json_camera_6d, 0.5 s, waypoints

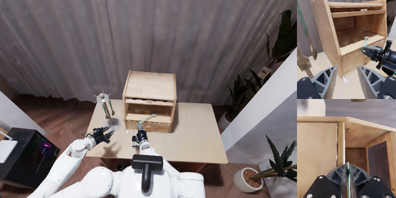R -75 196 1165, -30 -73 61, 3 -65 -76, 7. L -262 218 1034, 57 -31 76, 78 49 -39, 33. Camera 1198, 2 -64 -77
{"right": {"position": [-0.075, 0.196, 1.165], "rotation": [-0.955, 0.211, -0.210, 0.025, -0.646, -0.763], "gripper": 0.007}, "left": {"position": [-0.262, 0.218, 1.034], "rotation": [0.253, -0.818, -0.517, 0.783, 0.487, -0.388], "gripper": 0.033}}

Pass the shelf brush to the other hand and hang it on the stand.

{"right": {"position": [-0.051, 0.226, 1.095], "rotation": [-0.943, 0.146, -0.298, 0.121, -0.687, -0.717], "gripper": 0.000}, "left": {"position": [-0.262, 0.218, 1.034], "rotation": [0.253, -0.818, -0.517, 0.782, 0.487, -0.388], "gripper": 0.034}}
